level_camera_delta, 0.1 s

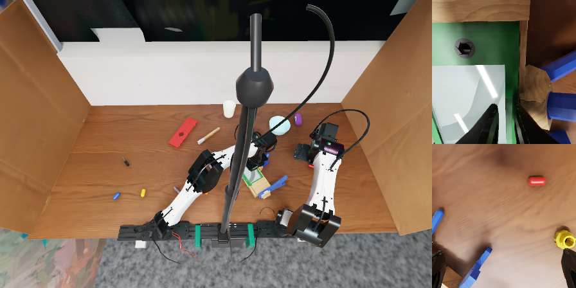R 396 775 436, 16 91 39, 92 0 -40, 84. L 199 925 472, 17 98 7, 87 -18 46, 11. Camera 995, 1 84 55, 100 -1 0

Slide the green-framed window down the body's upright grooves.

R496500504501501503501 L494474500500502500501
